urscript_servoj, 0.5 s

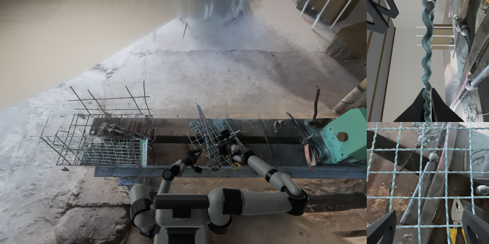R joints -74 87 -88 -121 75 15 -1, 401 -240 184, 63 34 -70, 48 -88 1, 65. L joints 33 9 -25 -131 -98 -35 -12, 383 -118 121, 61 -79 -1, -1 0 -100, 5. Camera -123 4 1231, 54 -1 -84, 0 -100 1
servoj([-1.2881, 1.5132, -1.5347, -2.1190, 1.3125, 0.2580, -0.0134]) # right
rq_move(71) # right
servoj([0.5727, 0.1527, -0.4351, -2.2793, -1.7036, -0.6121, -0.2099]) # left
rq_move(240) # left

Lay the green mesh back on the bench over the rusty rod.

servoj([-1.2888, 1.5260, -1.5401, -2.1234, 1.3127, 0.2607, -0.0054]) # right
rq_move(67) # right
rq_move(255) # left
